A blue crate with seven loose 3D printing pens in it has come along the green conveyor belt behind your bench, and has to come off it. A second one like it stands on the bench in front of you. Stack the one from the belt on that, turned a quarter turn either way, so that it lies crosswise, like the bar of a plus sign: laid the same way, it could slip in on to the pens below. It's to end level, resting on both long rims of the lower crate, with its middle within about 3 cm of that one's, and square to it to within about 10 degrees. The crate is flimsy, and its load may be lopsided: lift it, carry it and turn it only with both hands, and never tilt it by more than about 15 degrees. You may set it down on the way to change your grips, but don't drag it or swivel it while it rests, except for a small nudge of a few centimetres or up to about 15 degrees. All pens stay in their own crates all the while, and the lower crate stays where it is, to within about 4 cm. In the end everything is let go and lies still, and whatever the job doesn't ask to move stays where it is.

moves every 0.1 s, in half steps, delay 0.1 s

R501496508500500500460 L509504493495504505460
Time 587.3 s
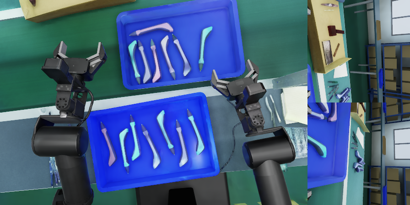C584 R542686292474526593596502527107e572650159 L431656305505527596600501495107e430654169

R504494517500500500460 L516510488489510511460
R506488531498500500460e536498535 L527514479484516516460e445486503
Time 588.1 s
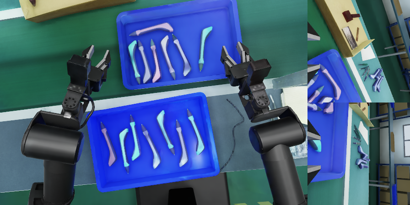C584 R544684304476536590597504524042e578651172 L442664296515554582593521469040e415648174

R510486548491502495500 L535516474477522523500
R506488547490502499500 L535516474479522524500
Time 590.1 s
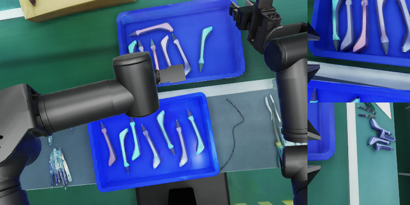C584 R553689339487571569599507511042e575637221 L468688273482598505518509402040e426593235

R499508510 L500514500493508511500
R497506506 L498512502497504506500
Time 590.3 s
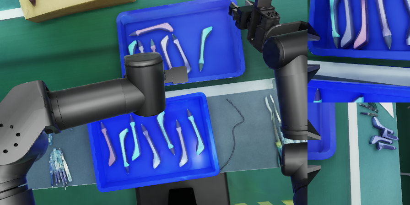C584 R553690340488572569599507511042e574637222 L468690272477597502514505401040e431592236

R498510504 L500514502
R498514502e507494505 L500516500498502504500
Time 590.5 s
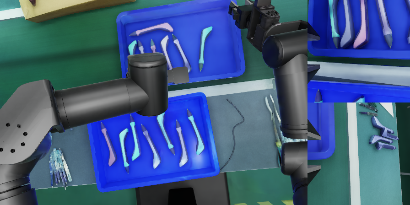C584 R553692340487572569599507511042e574636223 L468692273476597502513505401040e433592237

R498514504e507492507 L500516498
R506514503 L500516498498502502500
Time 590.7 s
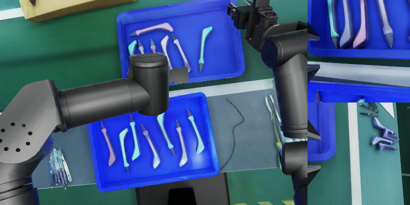C584 R552693340487572569599508511042e574636223 L468693273475597501512504401040e434592237

R504510502 L498514498
R502504502 L500508498
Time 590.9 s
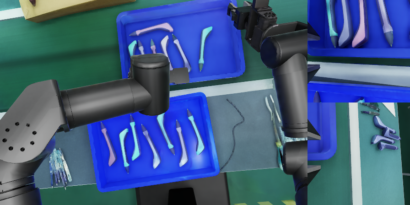C584 R553694341487572568599507511042e574635223 L468694273475597501512504401040e435593237

Le508496503
Le508494503
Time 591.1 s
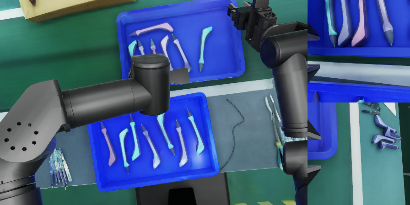C584 R553694341487572568599507511042e574635223 L468695272475597500512503401040e435593237

hold
hold
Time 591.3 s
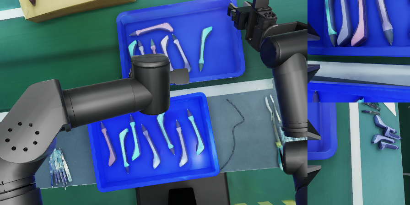C584 R553694341487572568599507511042e574635223 L468695272475597500511503401040e435592237

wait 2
R500516504 L502516504
R499532508 L501532506
